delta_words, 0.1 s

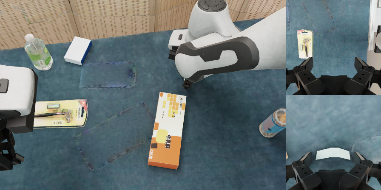R 164 788 474, -1 100 -2, 30 2 95, 85. L -233 477 156, 1 100 1, 10 1 -100, 85. Camera 801, 0 89 45, 100 0 0

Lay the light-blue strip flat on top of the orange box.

R left 1 down 1 away 2 tipaway 1 cw 1 close 1
